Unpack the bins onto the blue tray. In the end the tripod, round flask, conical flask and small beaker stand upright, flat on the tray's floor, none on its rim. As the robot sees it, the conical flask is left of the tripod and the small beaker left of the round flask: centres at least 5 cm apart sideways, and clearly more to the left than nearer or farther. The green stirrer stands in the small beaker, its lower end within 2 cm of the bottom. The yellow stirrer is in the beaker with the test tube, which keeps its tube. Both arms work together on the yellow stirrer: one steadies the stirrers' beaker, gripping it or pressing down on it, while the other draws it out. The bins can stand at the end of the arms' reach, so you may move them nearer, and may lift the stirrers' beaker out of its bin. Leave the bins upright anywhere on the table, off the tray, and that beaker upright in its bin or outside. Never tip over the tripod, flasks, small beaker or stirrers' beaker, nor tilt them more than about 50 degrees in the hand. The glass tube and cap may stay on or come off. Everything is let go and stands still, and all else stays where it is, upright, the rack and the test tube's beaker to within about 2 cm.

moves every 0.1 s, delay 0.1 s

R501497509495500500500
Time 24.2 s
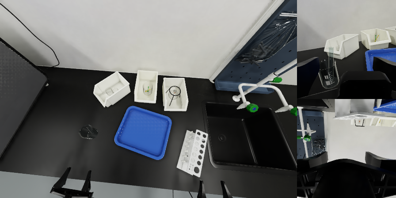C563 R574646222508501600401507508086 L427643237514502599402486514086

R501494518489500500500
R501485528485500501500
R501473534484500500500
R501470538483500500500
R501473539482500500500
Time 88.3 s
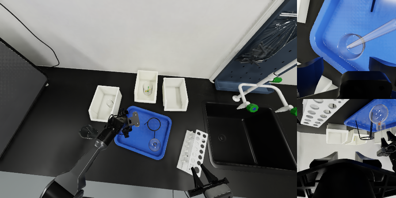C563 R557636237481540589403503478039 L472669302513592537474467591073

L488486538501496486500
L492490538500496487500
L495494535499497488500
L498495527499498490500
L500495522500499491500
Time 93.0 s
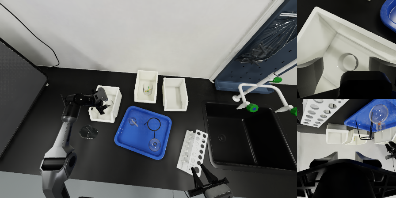C563 R557636237481540589403503478039 L436665332532585542456474586073

L499519507
L501523507498501500500
L502524506
L502520506
L503515505
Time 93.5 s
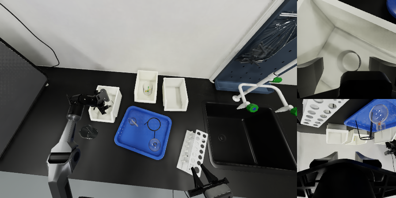C563 R557636237481540589403503478039 L436675335532586540457476587073

L504511505
L505509504
L505508502
L505508502
L505508501
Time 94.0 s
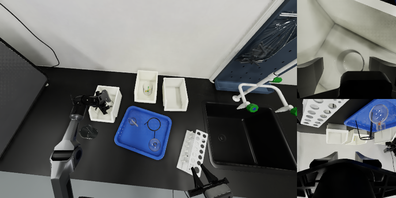C563 R557636237481540589403503478039 L435678337531586541456475586073

L505510500
L505509500
L505506500
L505503499
L505501499
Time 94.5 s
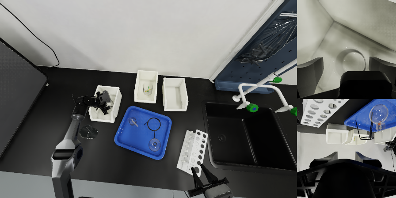C563 R557636237481540589403503478039 L435682337531586541456475586073

L505499499
L505499499500501500495
L505499499499501500495
L505499499499501500490
L504499498499500500490
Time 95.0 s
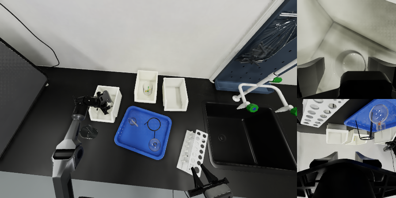C563 R557636237481540589403503478039 L436682337532586541457475587065

L502500498499500500490
L500500498499499500490
L499499499499499500490
L499499499500500500490
L499499499500500500490
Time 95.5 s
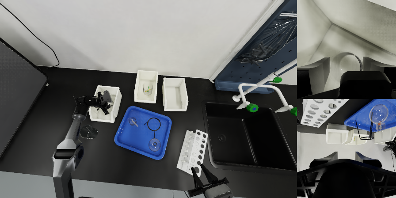C563 R557636237481540589403503478039 L437682337532586540456476587051

L499499499500500500495
L499499500500500500495
L499499500500500500495
L499499500500500500505
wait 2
L498484497
L497468493
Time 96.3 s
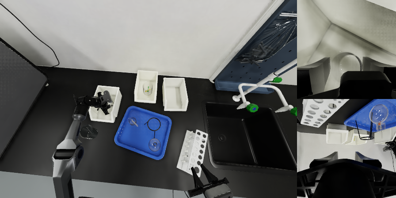C563 R557636237481540589403503478039 L437682336532586539457477587051

L495451484501498500500
L493440478503496499500
L494440471503494499500
L498445468502494499500
L507455463500493500500
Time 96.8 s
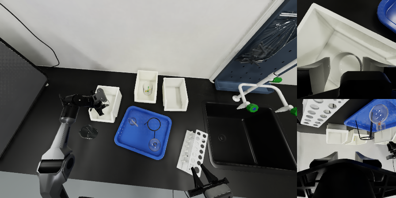C563 R557636237481540589403503478039 L436657327531585543453474585051

L515462460499493500500
L523478462499493500500
L528492466499494500500
L529501471500494500500
L529509476500494500500
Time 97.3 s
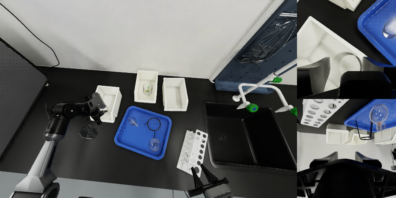C563 R557636237481540589403503478039 L445644309528585544447475581051

L529513478500494500500
L529517479500495500500
L529521481500495500500
L528525483500495500500
L528527483501495500500
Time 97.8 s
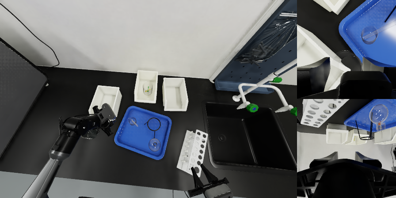C563 R557636237481540589403503478039 L458648297526586545442477578051

L518521492501496501500
L519522493501496501500
L522525491501496501500
L526530487501496501500
L519525493501498502500
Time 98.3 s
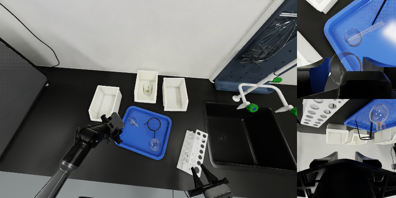C563 R557636237481540589403503478039 L467655288524586545437478575051

L518526494501498502500
L520528492501497502500
L525533488501497502500
L519526493
L517528495502499502500
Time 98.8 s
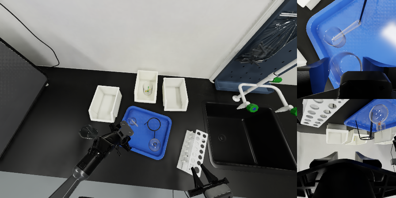C563 R557636237481540589403503478039 L476662281523586546434479572051

L515530496501499502500
L515533496
L515532496501500502500
L512529498
L508527501501501503500
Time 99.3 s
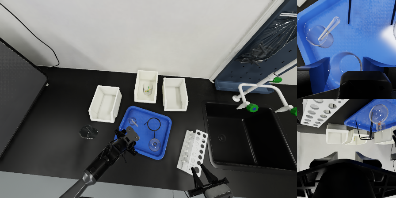C563 R557636237481540589403503478039 L481668277522586547431480570051

L505526503501501503500
L503526504501501503500
L503525504501502503500
L503524504501502504500
L503524504500503504500
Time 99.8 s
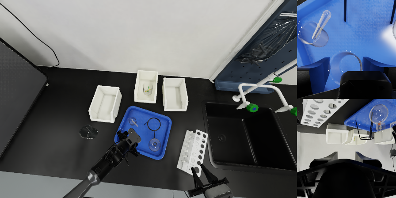C563 R557636237481540589403503478039 L483673276521585548430479568051

L503523504500503504500
L502520504500503503500
L502518503501503503500
L501516503501503503500
L501515503501503503500
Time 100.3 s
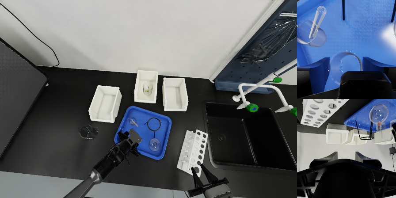C563 R557636237481540589403503478039 L483675276521585547430479568051

L501515504500503503500
L501514504500503503500
L501511503500502503500
L500506502501502502500
L500502502
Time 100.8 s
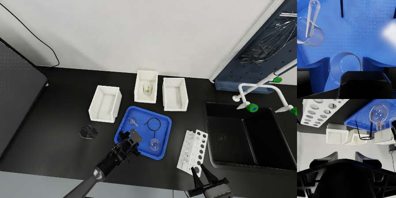C563 R557636237481540589403503478039 L483678277520586547432478570051

L500501501
hold
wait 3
L500504499
L500506499
L500508499
